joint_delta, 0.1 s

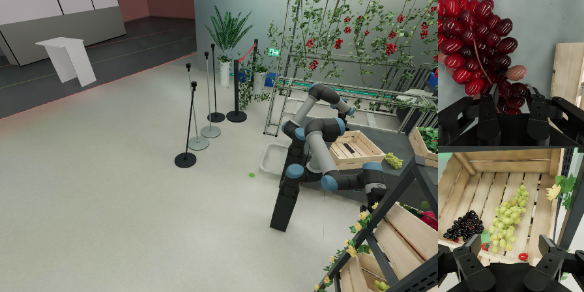R joints -246 -89 100 -167 -103 9, 338 -813 529, 16 -91 -39, -99 -15 -6, 78. L joints -132 -56 89 -115 -116 20, 399 738 73, 23 -39 -89, 44 -77 46, 37. Camera -110 -1486 1349, -28 72 -63, 93 37 0

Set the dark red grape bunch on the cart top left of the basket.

R500500500500500500501 L501502501499500500463
